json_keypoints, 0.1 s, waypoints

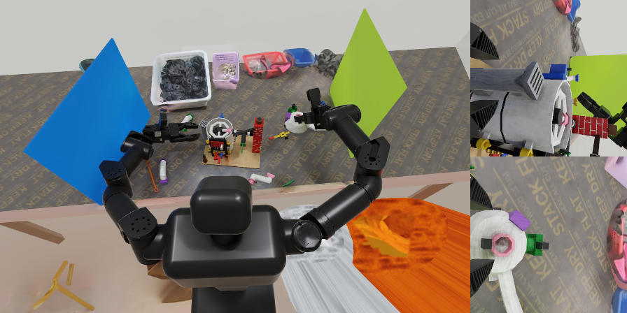R 643 -380 128, 61 19 -77, 29 -96 0, 57. L 595 144 97, 22 -94 -25, -97 -23 1, 50. Camera -167 -34 1178, 49 0 -87, -3 -100 -1
{"right": {"points": [569.3, -402.0, 220.2, 631.5, -342.9, 127.9, 653.5, -416.7, 127.6]}, "left": {"points": [568.5, 257.2, 127.9, 561.1, 136.2, 97.8, 628.9, 152.3, 96.9]}}

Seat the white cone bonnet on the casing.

{"right": {"points": [579.2, -410.5, 200.5, 645.4, -352.6, 110.5, 664.0, -426.0, 108.9]}, "left": {"points": [568.6, 256.7, 127.5, 561.3, 135.6, 97.3, 628.9, 151.8, 96.4]}}
